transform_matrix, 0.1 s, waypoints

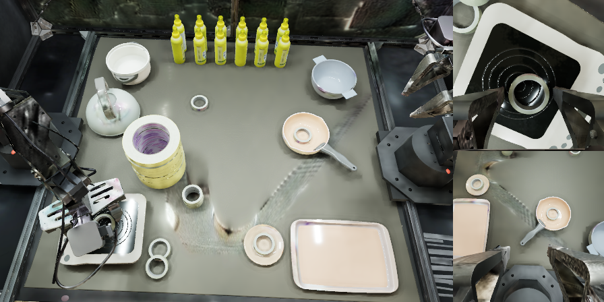R -3 -323 267, -2 51 -86, 100 4 0, 43. L -188 258 49, -19 -10 -98, -50 86 1, 54. Camera -368 2 730, 48 0 -88, 4 -100 2
right matrix: -0.033 0.999 -0.020 -0.003 0.861 0.038 0.507 -0.323 0.507 0.000 -0.862 0.267; gripper: 0.043
left matrix: -0.843 -0.503 -0.190 -0.188 -0.493 0.864 -0.098 0.258 0.214 0.011 -0.977 0.049; gripper: 0.054

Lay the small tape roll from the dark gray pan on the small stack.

right matrix: -0.022 1.000 -0.016 -0.002 0.859 0.028 0.511 -0.324 0.511 -0.003 -0.859 0.267; gripper: 0.044
left matrix: -0.837 -0.514 -0.188 -0.189 -0.504 0.858 -0.101 0.257 0.214 0.010 -0.977 0.049; gripper: 0.034
